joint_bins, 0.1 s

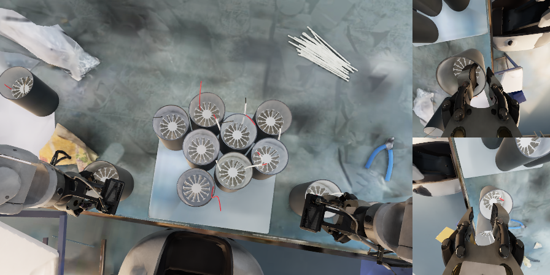R joints -27 0 16 -129 -27 -39 52, 266 -257 183, 4 34 -94, 99 -11 0, 40. L joints 40 -1 -18 -131 47 -45 -35, 219 257 166, -3 -34 -94, -100 10 0, 17. Camera 239 7 928, 21 3 -98, 16 -99 0

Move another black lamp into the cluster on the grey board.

125 126 125 131 120 130 122 84 126 121 127 128 119 132 118 0
